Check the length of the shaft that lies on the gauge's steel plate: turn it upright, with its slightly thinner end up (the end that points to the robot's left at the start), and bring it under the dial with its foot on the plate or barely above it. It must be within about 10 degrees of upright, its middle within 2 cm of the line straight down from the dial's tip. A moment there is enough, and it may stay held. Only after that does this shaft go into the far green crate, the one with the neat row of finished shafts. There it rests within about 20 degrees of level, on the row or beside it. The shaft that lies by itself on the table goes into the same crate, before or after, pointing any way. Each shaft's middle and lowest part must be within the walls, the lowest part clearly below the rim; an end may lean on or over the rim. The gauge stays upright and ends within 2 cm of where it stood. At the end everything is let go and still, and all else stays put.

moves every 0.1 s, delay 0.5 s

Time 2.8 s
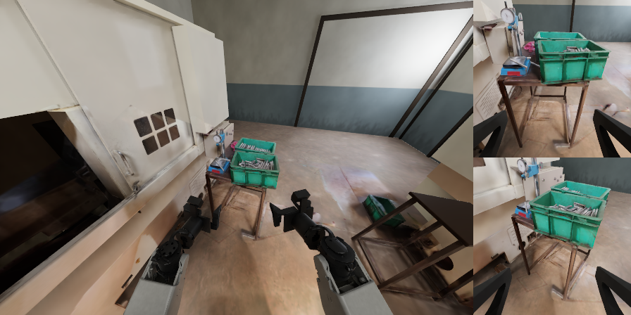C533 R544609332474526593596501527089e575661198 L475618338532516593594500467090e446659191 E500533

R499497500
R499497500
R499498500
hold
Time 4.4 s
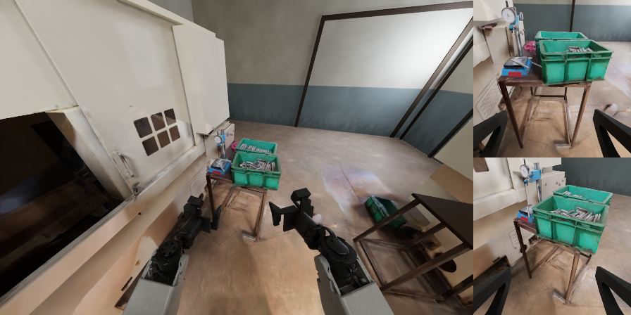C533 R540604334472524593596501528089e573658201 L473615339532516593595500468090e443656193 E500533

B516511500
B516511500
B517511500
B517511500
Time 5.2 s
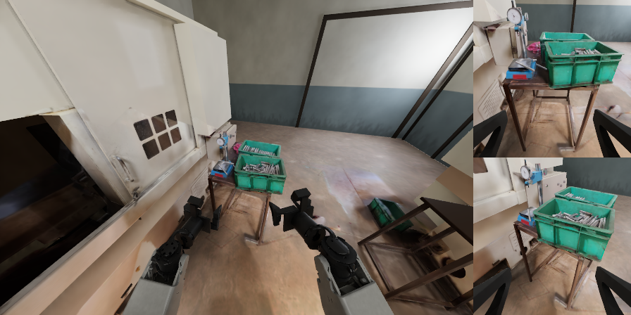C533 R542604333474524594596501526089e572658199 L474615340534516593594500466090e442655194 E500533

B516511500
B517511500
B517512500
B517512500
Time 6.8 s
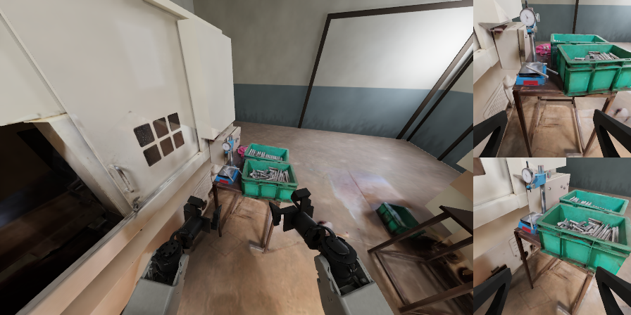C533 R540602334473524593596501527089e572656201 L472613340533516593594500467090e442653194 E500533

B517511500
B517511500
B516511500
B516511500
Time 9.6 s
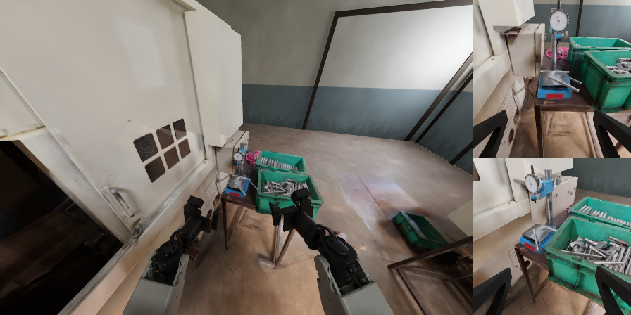C534 R543603333473524593596501527090e575657200 L476614339533516593594500467090e445654193 E500533

B516511500
B516511500
B517511500
B517511500
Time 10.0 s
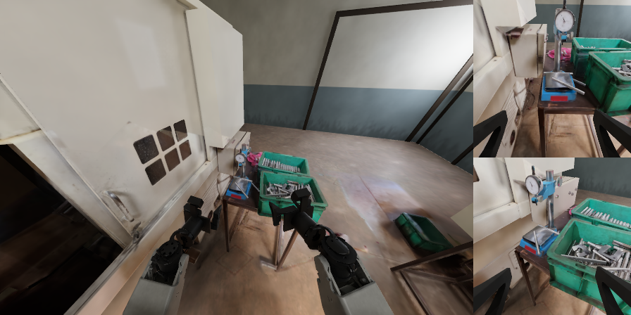C534 R542603328473524593596501528090e575657196 L474614334532516593595500467090e445654188 E500533

B517511500
B517511500
B516511500
B516511500
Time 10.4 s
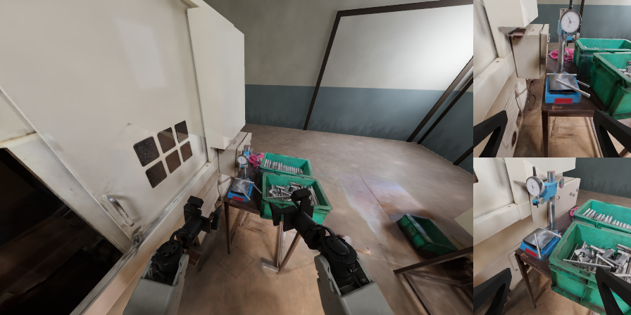C534 R545600331473524593596501528090e577654198 L477611337532516593594500467090e447652191 E500533

B516511500
B516511500
B516511500
B517511500
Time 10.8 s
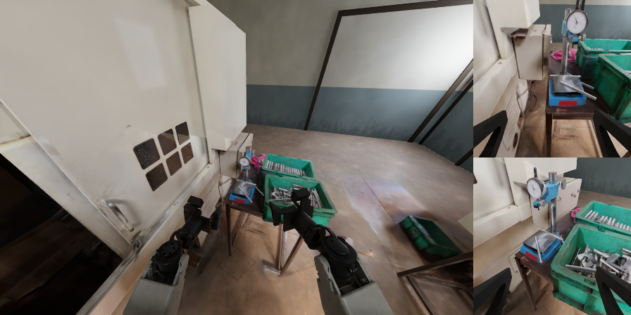C533 R541603331473524593596501527090e573657198 L473614337533516593594500467090e442654191 E500533

B517511500
B517511500
B517512500
B512509500
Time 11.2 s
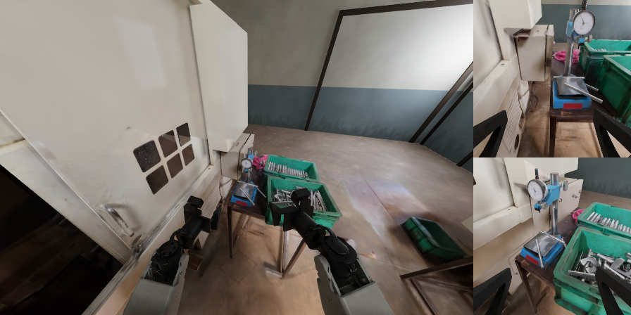C533 R538602337474524593596501527090e570656204 L471613344533516593594500467090e440654198 E500533

B508506500
B504503500
hold
hold
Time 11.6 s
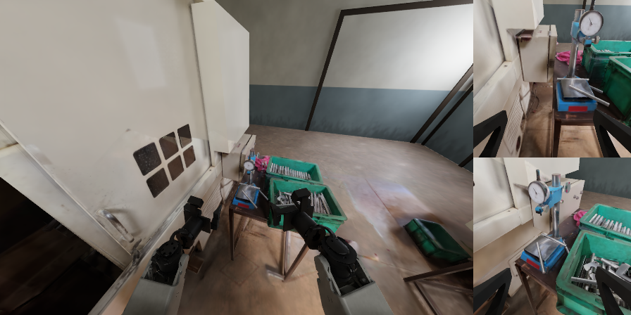C534 R543606335473524593596501528090e576660202 L475617341532516593595500468090e446657194 E500533

hold
R494510508497499497491
R487520515495498495491
R483526520493497493480
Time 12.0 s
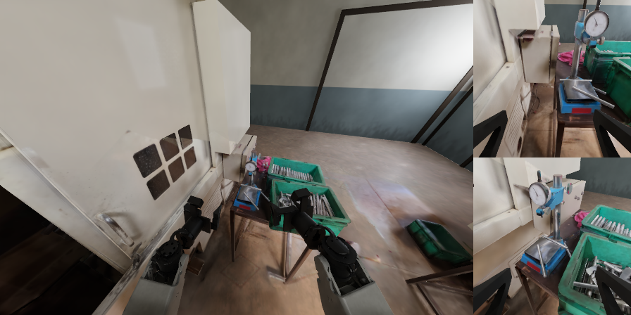C533 R541602333474524593596501527090e574656201 L473613340533516593594500467090e442654193 E500533

R486526521492498491485e502475509 Le501471486
R484529524491497489494e485467504 Le501462482
R488519516491500494500e479470498 Le501464484
R484512511492498496485e490466502 L500498499e501462484
R488513516492499494485e497465508 L500497500e501461485
R484522521491499493493 Le501462485
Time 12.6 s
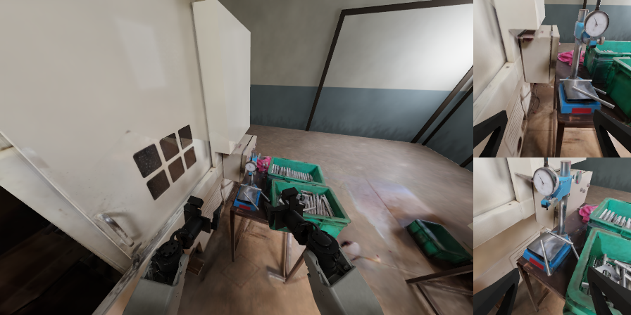C533 R535610339473531591595495530064e579654206 L473613340533515593594500466090e442652192 E500533

R488511515494499495500 L499503499e501472488
R490509515494498494485 L500504499
R489515518493498493485 L501503499
R485522521492498492493e493471521 L501505499
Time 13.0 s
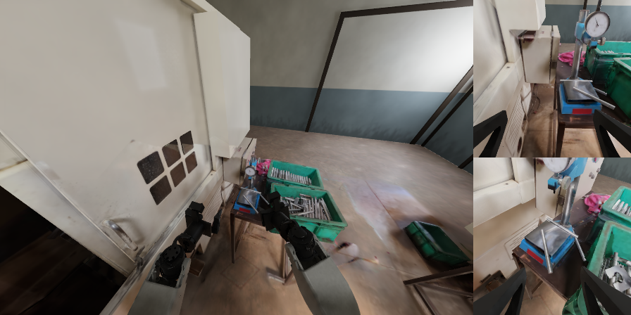C534 R530629344474543586594491533049e579655208 L474620338532515593594500467090e444651187 E500533

R492510515495499495500e489481513 L500503499
R491508517494499495491 L500502499
R490516519490498493491 L500504500
R494509516493499494495e408488496 L500505500
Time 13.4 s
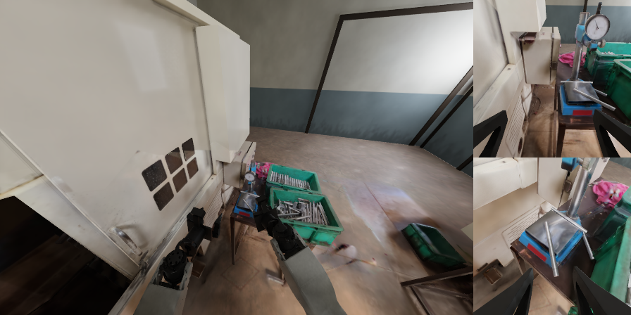C533 R526642353476552582593488535038e579654216 L475627342532516593595500467090e445649188 E500533

R494502508495500497500e426494493 L500505499e500498498
R491507501495500499500e447496493 L501503500
R492510496495500500500e469497494 L500503500
R495505497
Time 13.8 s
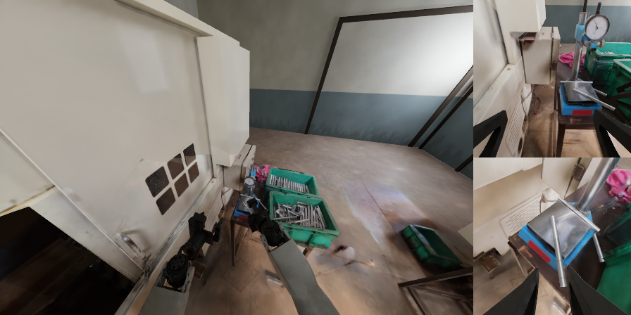C534 R518664357477561575589482542025e571660220 L471639338531516594595500469090e444655181 E500533

R501502498
R504501500
R503501499
R502501499
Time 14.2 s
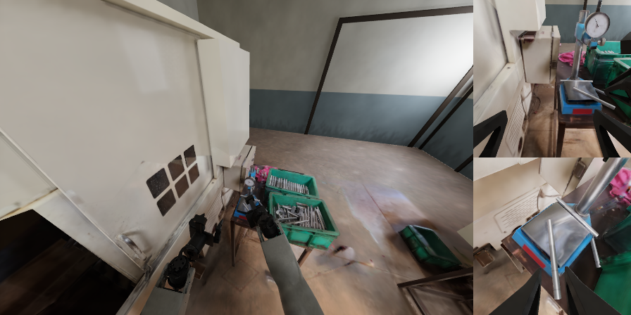C533 R515659360481564574590481540025e551653219 L470636339533516593594500466090e439648183 E500533

R502501499
hold
hold
hold
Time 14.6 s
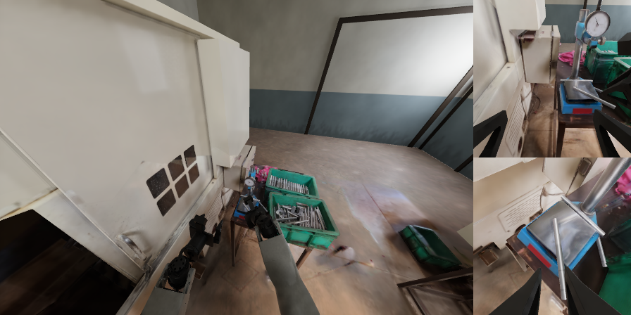C533 R517662359480565573589482541025e551655218 L473639338533516593594500467090e442651181 E500533

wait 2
Re499496499 Le501496499
Re499493498 Le501492498
Re499490497 Le501489498
R498498500e499488497 Le501488498
R499498500e498488497 L501498500e501488498
Re498488497 L501498500e501488498
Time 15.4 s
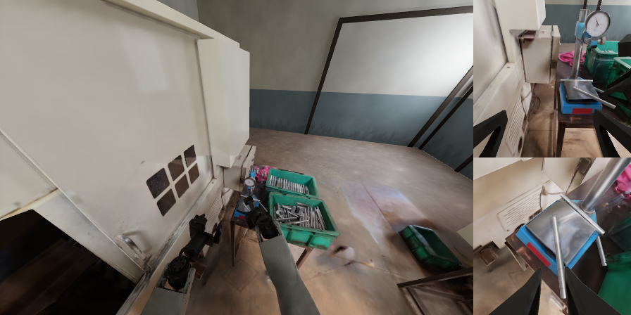C533 R518662359480565573589481541025e552655218 L473639338533516593594500467090e442651181 E500533

Re498488496 Le501488498
Re498488497 Le501488498
Re499488497 Le501488498
Re499488497 Le501488498
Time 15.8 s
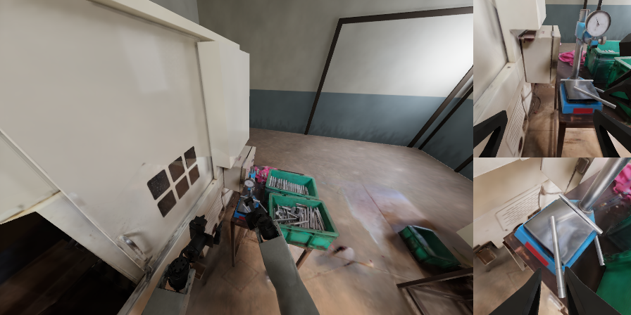C533 R518664358480565573589481541025e553655217 L472641337531516594595501468090e444650179 E500533

Re499488497 Le501488498
Re499491498 Le500491498
Re500494498 Le500494499
Re500495499 Le500495499
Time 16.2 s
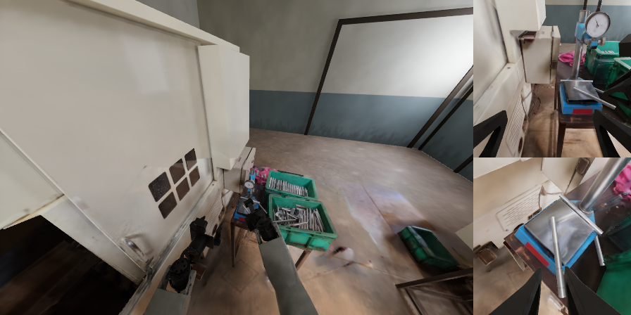C534 R519669360480565573589481542025e554657217 L474646338531516594595500468090e445652180 E500533

Re500496499 Le500495499
Re501496499 Le500495499
hold
hold
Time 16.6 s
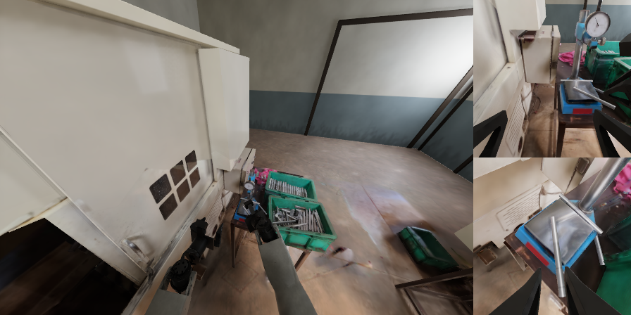C533 R517668359481565574590481540025e549655216 L472645339533516593594500467090e441650181 E500533

hold
hold
hold
hold
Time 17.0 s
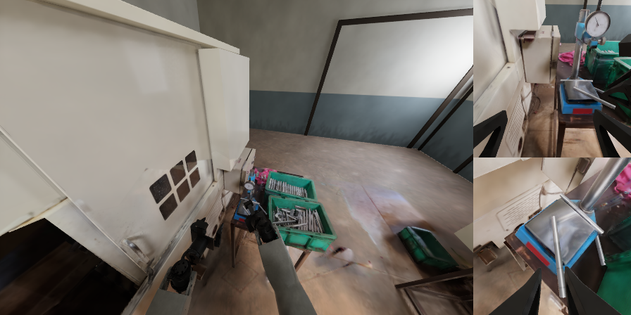C533 R517669359480565574590481540025e550655216 L472646339533516593594500467090e441650181 E500533

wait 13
R499497501e501499501
R495495503501499501500e504499504
R491490507502498502500e508500508
R486486509503497501500e513500514
R484481513505497501500e517500519
R482480514505496502500e521499523
R482482514504496501500e525498526
R483483513503496500500e528497529
R483484512502496500500e530495532
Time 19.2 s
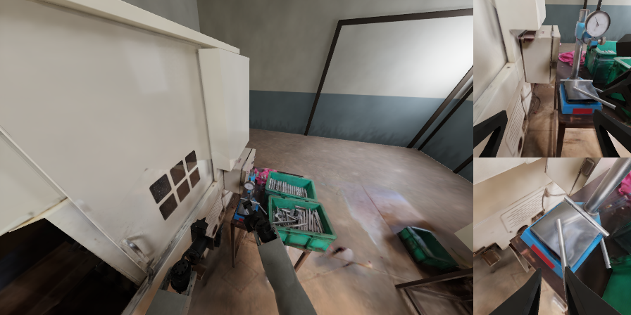C533 R513667360477563574589483542025e552655218 L472646339533516593594500467090e441650181 E500533

R486487511502496500500e532493533
R490492510501497499500e534491533
R495497509500497497500e535489534
R499500508499498496500e536487534
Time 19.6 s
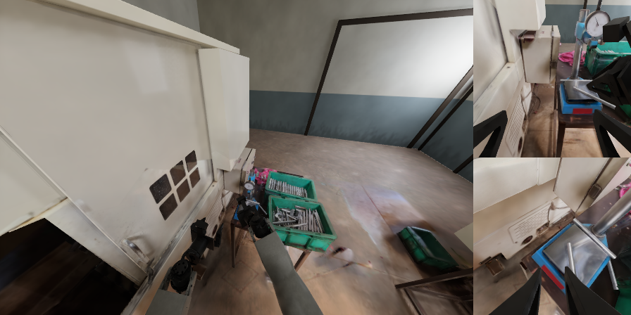C533 R504661364471559576587484546025e561655227 L472646339533516593594500467090e441650181 E500533

R505503508498499496500e536485534
R511507508497499495500e536483532
R517510508496500494500e535481531
R521512507496502493500e534480529
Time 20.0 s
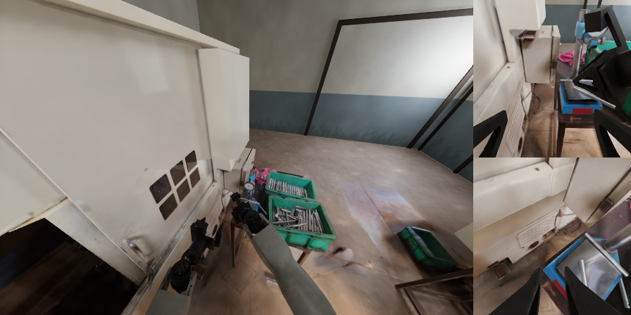C533 R496660366466558574585485551025e573652239 L472646339533516593594500467090e441650181 E500533

R525512507496502492500e532479526
R528511507496502493500e530479523
R530511508496503493500e527480520
R530510507496504493500e524481518
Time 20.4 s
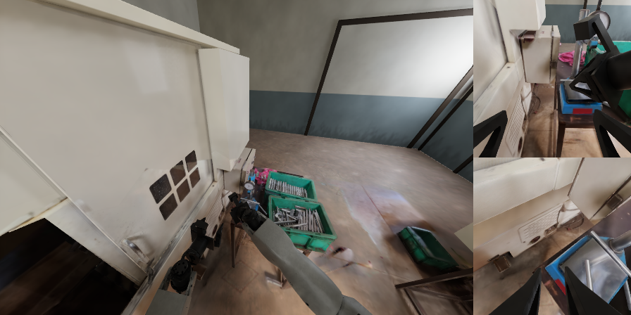C533 R497664367468564570584484553025e586647250 L472646339533516593594500467090e441650181 E500533

R527508506496503494500e520483515
R522505505497502495500e517486511
R519502505499502496500e513489508
R512500503e508492505
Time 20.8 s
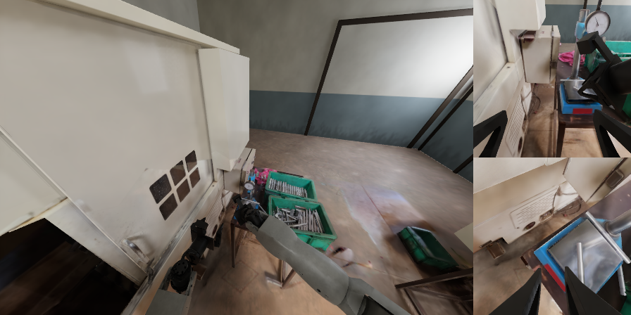C533 R506671367476572566584481551025e597640258 L472646339533516593594500467090e441650181 E500533

R505498502e504495503
R502498501
R500497501
R500497501
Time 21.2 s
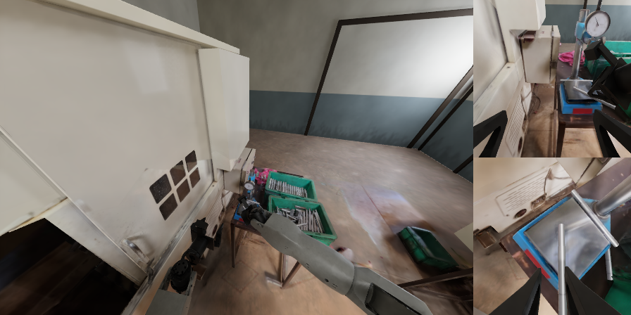C533 R514675368483576563584478549025e603636262 L472646339533516593594500467090e441650181 E500533

R501497501
R501497501
R501497501
R500498501
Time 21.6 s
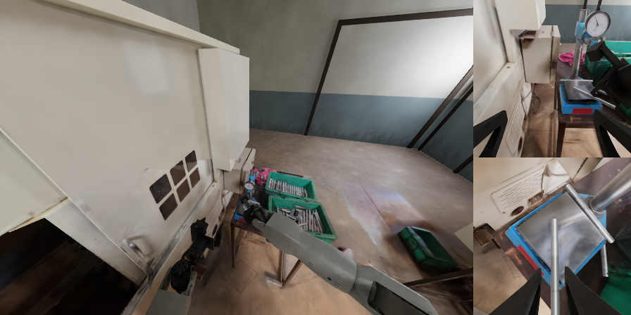C533 R516676369485576563584477549025e605634263 L472646339533516593594500467090e441650181 E500533

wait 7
R498505506499500499500
R496510512
R495510515e497487520
R495502509e503484519
R499498510
R505498514
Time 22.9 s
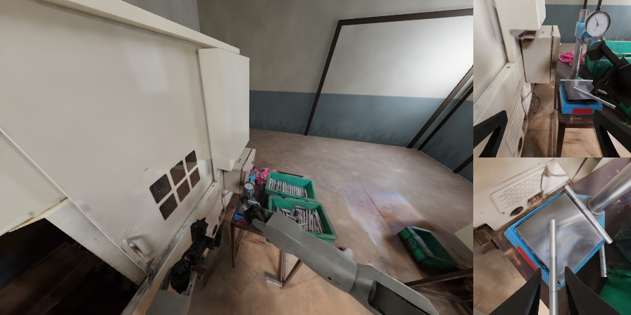C533 R516676369485577562584477549025e605634264 L472646339533516593594500467090e441650181 E500533

R503504510500500499500
R500504504e504486513
R498503503500500500495e505485515
R499499508500500500495
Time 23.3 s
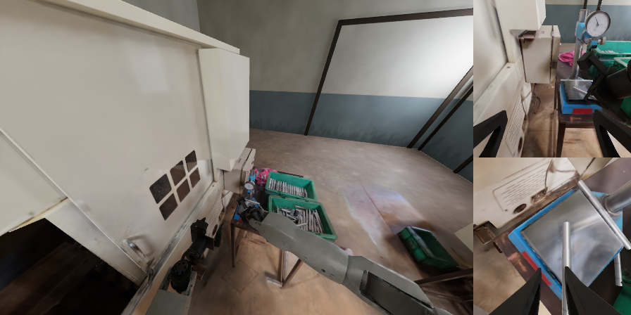C533 R513680372484577561584478550025e604631270 L472646339533516593594500467090e441650181 E500533

R503501509
R502503505
R499503500500500500495e504489509
R498502499500500500495e505487511
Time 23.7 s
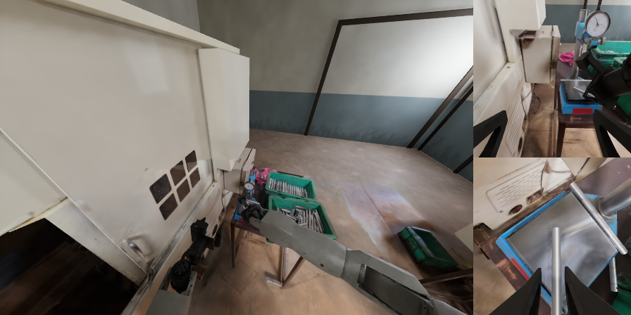C533 R513683374485578561584477550023e605628273 L472646339533516593594500467090e441650181 E500533

R499500500499499501482
R503500501500500500485
R504502500500500499490
R503501500499500499490
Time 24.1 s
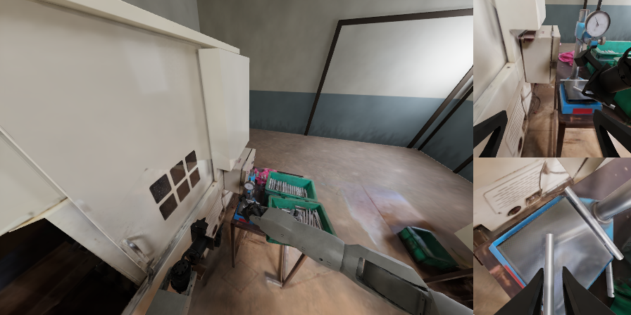C533 R515683377486577562584476548019e605625276 L472646339533516593594500467090e441650181 E500533

R502501499499500500490
R502501500
R502501500
hold
